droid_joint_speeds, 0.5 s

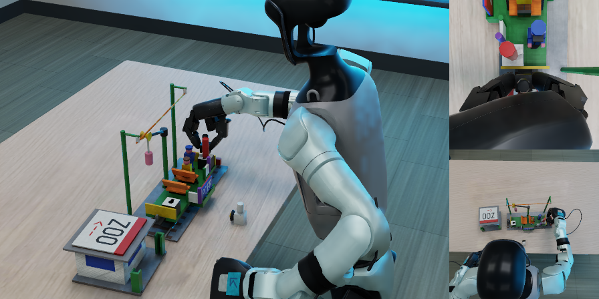R joints -33 -35 12 17 -40 17 20, 345 -192 70, -4 35 -94, 100 9 -1, 21, tips -11 67 125, -10 96 123, -47 42 56. L joints 46 41 7 -9 7 -31 0, 61 185 58, -7 -82 -57, 100 -7 -1, 28, tips 11 62 126, 11 97 130, 46 40 54. Camera -291 1056 861, 37 -79 -50, -91 -42 0

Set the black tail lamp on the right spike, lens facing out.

[-0.01, 0.04, 0.02, 0.13, 0.00, -0.07, -0.09, 1.00, 0.000, 0.000, 0.000, 0.000, 0.000, 0.000, 0.000, 0.000, 0.000, 0.00, 0.00, 0.00, 0.00, 0.00, 0.00, 0.00, 0.64, 0.000, 0.000, 0.000, 0.000, 0.000, 0.000, 0.000, 0.000, 0.000]
